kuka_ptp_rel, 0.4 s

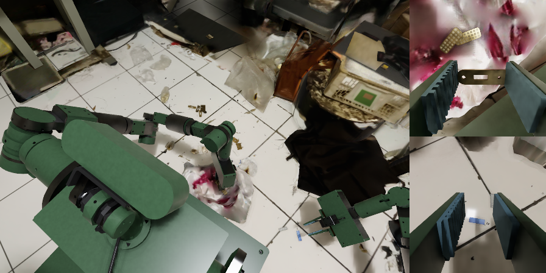R joints 150 -42 -143 -86 104 110 -99, 336 -356 139, -43 37 -82, 66 76 0, 28. L joints -130 -98 164 -100 -53 107 -51, 305 -7 120, -21 -11 -97, -65 -73 22, 45. Camera 8 -137 974, 43 30 -85, 57 -82 0

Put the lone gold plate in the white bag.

R: GRIP(28.1)
L: PTP_REL {A1 7.57, A2 1.16, A3 1.30, A4 5.17, A5 8.60, A6 -4.98, A7 6.75}
L: GRIP(40.1)
